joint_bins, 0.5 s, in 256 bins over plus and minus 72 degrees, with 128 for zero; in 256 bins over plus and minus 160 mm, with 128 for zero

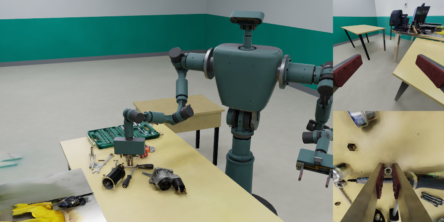R joints 145 -112 118 70 -37 -109 -42, 512 -432 14, 0 0 -100, -42 91 0, 10. L joints -62 -92 107 -139 29 33 -18, 515 417 180, 96 -1 -26, -1 -100 0, 86. Base. Camera 1751 480 862, -82 -46 -34, -49 87 0

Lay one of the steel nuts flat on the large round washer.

135 142 118 123 143 118 78 0 128 128 128 128 128 128 128 255 128 128 128
